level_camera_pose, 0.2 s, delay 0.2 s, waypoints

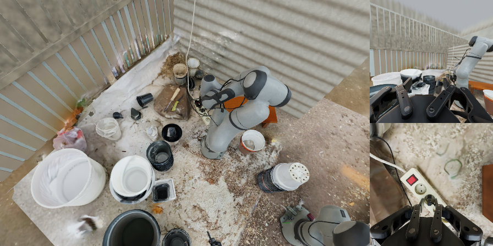R 142 1172 726, -1 100 -2, 97 1 -23, 34. L 47 798 -80, -39 -10 92, 92 -1 39, 88. Camera 1224, 0 89 46, 100 0 0
R535793431499600498597501477034 L512700230461490592592499539088

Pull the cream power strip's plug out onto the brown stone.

R535794432498600499597502476034 L512700230461489591592500540088
